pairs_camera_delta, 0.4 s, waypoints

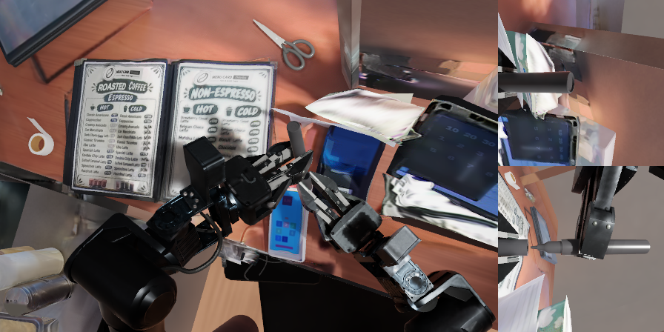R 99 31 700, -68 -71 17, 73 -65 19, 17. L 73 -15 622, 81 -50 30, 58 64 -50, 18. Camera 871, -23 -8 -97

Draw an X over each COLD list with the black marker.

R: position x=+2 y=-1 z=+1 rotation rx=-0.1 ry=+0.3 rz=+0.3 grip=-16 | L: position x=-83 y=+4 z=-21 rotation rx=+1.9 ry=-2.8 rz=-7.3 grip=-18
